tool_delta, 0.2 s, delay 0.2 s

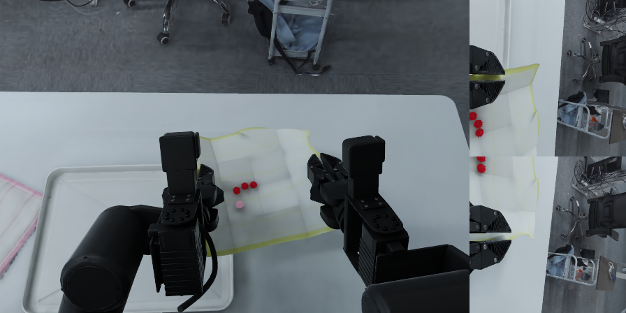R 157 626 320, -13 58 80, 99 0 16, 11. L -63 623 297, 0 67 74, 100 -4 4, 10. Camera 784, 0 88 47, 100 0 0

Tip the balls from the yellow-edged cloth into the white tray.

R502436497500499500489 L500435492501501499490
